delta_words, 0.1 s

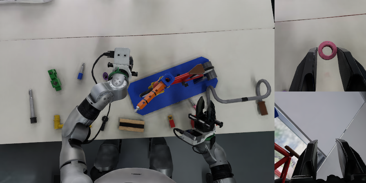R 189 661 68, -13 -67 73, 64 -62 -45, 23. L -48 790 239, 13 65 75, 99 -5 -12, 23. Camera 862, -1 99 15, 100 1 0

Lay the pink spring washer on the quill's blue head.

R right 0 tipaway 0 open 1 L right 11 up 52 away 12 tipaway 6 cw 9 tipright 6 close 23
